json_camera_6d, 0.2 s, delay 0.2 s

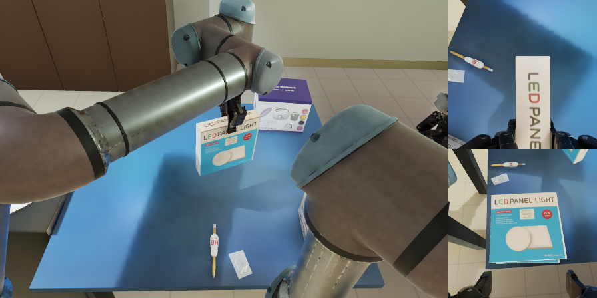R 451 34 738, -35 67 66, 4 -69 72, 87. L 12 -67 870, -5 73 69, -42 -64 65, 37. Camera 837, 4 -72 -69
{"right": {"position": [0.451, 0.034, 0.738], "rotation": [-0.938, -0.278, -0.209, 0.042, -0.688, 0.724], "gripper": 0.087}, "left": {"position": [0.012, -0.067, 0.870], "rotation": [-0.907, 0.256, -0.334, -0.418, -0.637, 0.647], "gripper": 0.037}}

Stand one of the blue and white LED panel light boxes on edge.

{"right": {"position": [0.451, 0.034, 0.738], "rotation": [-0.938, -0.277, -0.209, 0.042, -0.689, 0.724], "gripper": 0.087}, "left": {"position": [-0.148, -0.061, 0.948], "rotation": [-0.980, 0.100, -0.173, -0.193, -0.686, 0.701], "gripper": 0.036}}
